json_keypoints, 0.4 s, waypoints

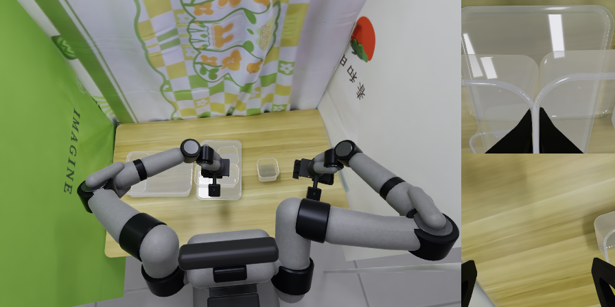R 267 -310 164, 0 0 -100, 28 96 0, 89. L 328 29 112, 1 1 -100, 11 99 1, 3. Camera -36 -10 1126, 41 -2 -91, -8 -100 -2
{"right": {"points": [267.1, -310.4, 284.0, 251.7, -362.7, 163.9, 282.4, -257.7, 164.1]}, "left": {"points": [326.7, 28.3, 232.1, 329.3, 40.8, 112.2, 326.8, 17.6, 112.0]}}

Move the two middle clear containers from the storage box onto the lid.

{"right": {"points": [267.2, -310.3, 284.0, 251.9, -362.5, 163.9, 282.6, -257.6, 164.2]}, "left": {"points": [325.3, 27.7, 203.2, 326.9, 38.1, 83.2, 324.9, 18.2, 83.1]}}
